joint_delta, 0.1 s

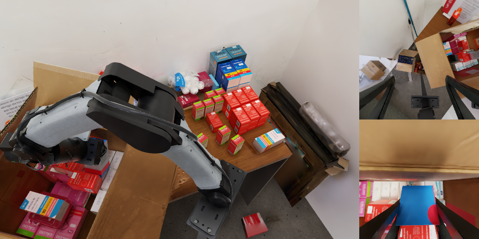R joints 27 118 86 -64 31 98, 362 -144 245, 15 -50 -85, -94 -34 3, 52. L joints 14 76 98 -85 6 11, 268 277 491, 45 1 -89, 3 -100 0, 98. Camera -21 -11 831, 32 -49 -81, -84 -54 -1

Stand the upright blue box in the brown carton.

R496504500511523509496 L500500500500500500501
